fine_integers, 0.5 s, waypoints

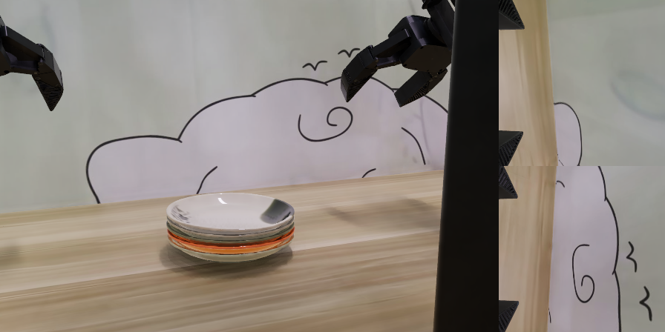R 339 -194 154, 71 19 -67, 15 -98 -13, 103. L 339 313 158, 72 -27 -63, -21 -96 17, 103. Camera -450 316 252, 91 -37 -21, -38 -93 0
33864,-19406,15371,-27215,-1267,-11724,10300,33923,31267,15772,26302,-1793,11964,10300

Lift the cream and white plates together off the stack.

30024,-16106,14618,-26860,-254,-9342,9528,29539,28445,14605,25855,-250,9778,9456
